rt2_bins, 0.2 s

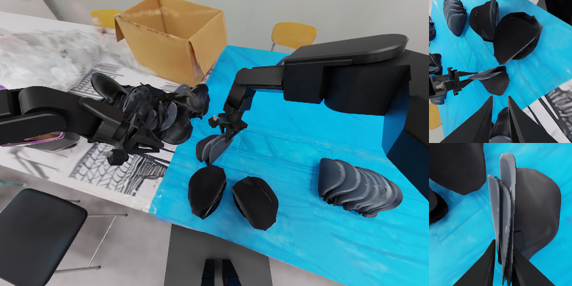R 515 -24 78, -41 22 -89, 78 58 -22, 17. L 412 186 204, -6 -69 -72, -44 66 -61, 20. Base. Camera 216 25 569, 50 0 -87, 0 -100 0

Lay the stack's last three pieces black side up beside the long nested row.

0 127 129 128 128 128 128 255 128 128 128 128 128 128 201 128 128 128
